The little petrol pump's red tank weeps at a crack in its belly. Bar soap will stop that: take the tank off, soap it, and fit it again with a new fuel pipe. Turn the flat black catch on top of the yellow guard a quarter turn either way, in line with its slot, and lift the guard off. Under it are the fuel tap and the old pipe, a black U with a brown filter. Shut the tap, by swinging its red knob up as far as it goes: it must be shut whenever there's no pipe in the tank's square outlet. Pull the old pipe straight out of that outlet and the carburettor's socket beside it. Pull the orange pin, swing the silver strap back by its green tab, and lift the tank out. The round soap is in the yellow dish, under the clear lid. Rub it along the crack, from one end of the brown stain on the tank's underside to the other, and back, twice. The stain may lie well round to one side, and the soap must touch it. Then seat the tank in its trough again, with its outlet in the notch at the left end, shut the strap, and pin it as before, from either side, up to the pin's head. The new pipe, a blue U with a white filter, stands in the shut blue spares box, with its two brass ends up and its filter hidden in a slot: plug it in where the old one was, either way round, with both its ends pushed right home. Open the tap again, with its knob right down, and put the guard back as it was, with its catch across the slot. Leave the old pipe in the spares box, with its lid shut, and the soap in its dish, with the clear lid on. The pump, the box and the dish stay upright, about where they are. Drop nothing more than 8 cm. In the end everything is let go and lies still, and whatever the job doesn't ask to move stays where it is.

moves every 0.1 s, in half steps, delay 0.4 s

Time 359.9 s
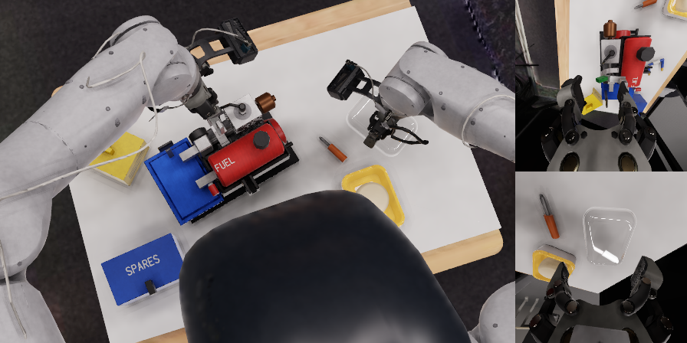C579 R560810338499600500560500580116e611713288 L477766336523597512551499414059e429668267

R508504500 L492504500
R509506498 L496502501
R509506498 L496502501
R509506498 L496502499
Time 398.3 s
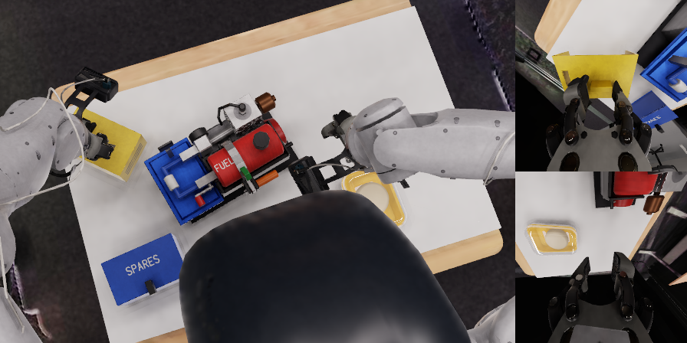C579 R534777320486596523450472582040e617693291 L425796322509598518591500458038e418671262

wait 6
L507468497500502500490
L513438494500506500490
L519408495502508500490
L522396490500510500490
L527392489500512500490
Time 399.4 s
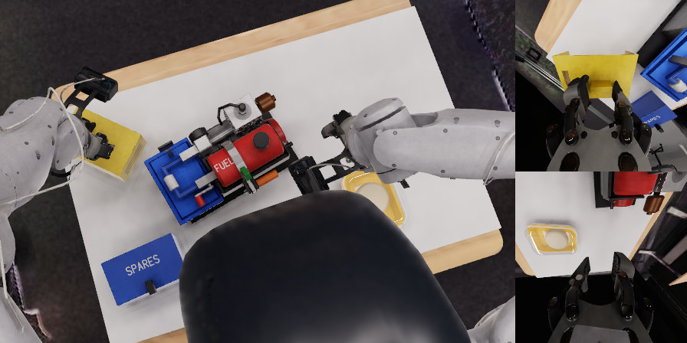C579 R534777320486596523450472582040e617693291 L425794322509598518591500458038e418669262

L529392489502514498490
L537398485502516498490
L544400482502518500490
L559448477500524500490
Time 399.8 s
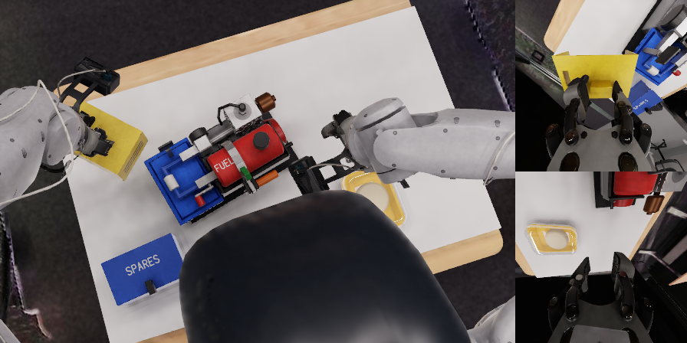C579 R534777320486596523450472582040e617693291 L429777320510598517588500453038e417655258

L564494473500528500490
L563518467498526500490
L560524471500526498490
L562530471500526498490
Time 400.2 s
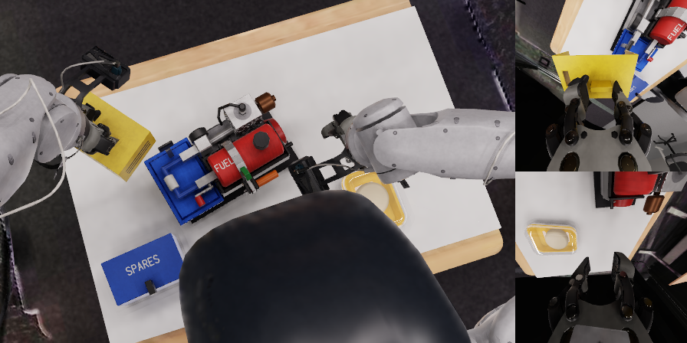C579 R534777320486596523450472582040e617693291 L436758317512598517582500443038e418641251

L563534467498526500490
L561534469498524500490
L554530473498522500490
L548528474498518500490
